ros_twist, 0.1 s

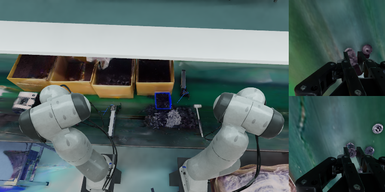R 312 -569 39, -3 -5 -100, 97 -25 -1, 19. L 312 520 50, 0 0 -100, -92 38 0, 20. Camera -99 29 1182, 48 1 -88, 4 -100 1

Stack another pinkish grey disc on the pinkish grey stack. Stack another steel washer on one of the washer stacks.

right_twist: {linear: {x: 0.007, y: 0.000, z: -0.044}, angular: {x: 0.00, y: 0.00, z: 0.00}}
right_gripper: {position: 0.000}
left_twist: {linear: {x: 0.003, y: -0.002, z: -0.040}, angular: {x: 0.00, y: 0.00, z: 0.00}}
left_gripper: {position: 0.000}
